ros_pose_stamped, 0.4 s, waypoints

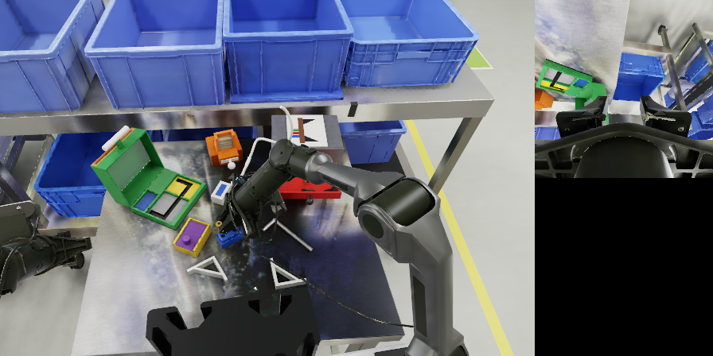R 335 25 76, -10 65 -75, 99 15 0, 13. L 268 332 162, 64 8 -76, -12 99 1, 43. Camera -116 -6 739, 65 -9 -76, -14 -99 0
right_pose: {position: {x: 0.3355, y: 0.0252, z: 0.0761}, orientation: {x: -0.609, y: -0.710, z: -0.231, w: 0.268}}
right_gripper: {position: 0.0132}
left_pose: {position: {x: 0.2676, y: 0.3323, z: 0.1618}, orientation: {x: -0.054, y: 0.937, z: 0.025, w: 0.345}}
left_gripper: {position: 0.0435}

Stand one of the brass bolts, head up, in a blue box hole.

right_pose: {position: {x: 0.3378, y: 0.0192, z: 0.0689}, orientation: {x: -0.609, y: -0.710, z: -0.231, w: 0.268}}
right_gripper: {position: 0.0000}
left_pose: {position: {x: 0.2672, y: 0.3319, z: 0.1615}, orientation: {x: -0.052, y: 0.939, z: 0.022, w: 0.340}}
left_gripper: {position: 0.0453}
